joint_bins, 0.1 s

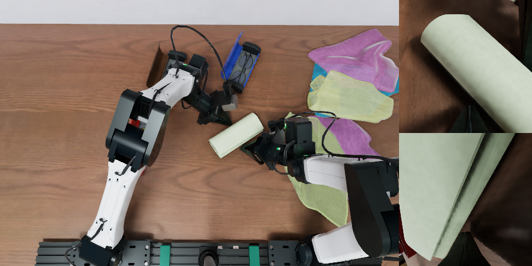R joints 8 100 27 15 -37 49, 294 -112 20, 36 65 -67, -34 -58 -74, 0. L joints -24 147 110 -54 56 73, 377 -63 20, -33 -75 -57, -94 22 25, 0. Camera 60 33 796, 34 -1 -94, 0 -100 1

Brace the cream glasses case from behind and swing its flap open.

128 128 128 128 128 128 0 128 128 128 128 128 128 0
